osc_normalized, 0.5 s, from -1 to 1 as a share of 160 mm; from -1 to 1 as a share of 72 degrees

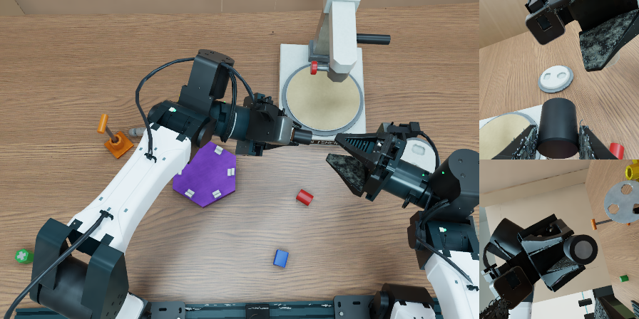R 262 -128 268, 50 86 -6, -23 6 -97, 52. L 302 -58 244, -8 -93 -36, -94 19 -28, 25. Camera 26 45 903, 33 -1 -94, -3 -100 1

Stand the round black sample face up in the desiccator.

[0.002, 0.003, 0.001, 0.000, -0.001, 0.004, -0.17, 0.008, -0.009, 0.005, -0.021, 0.007, -0.004, 1.00]
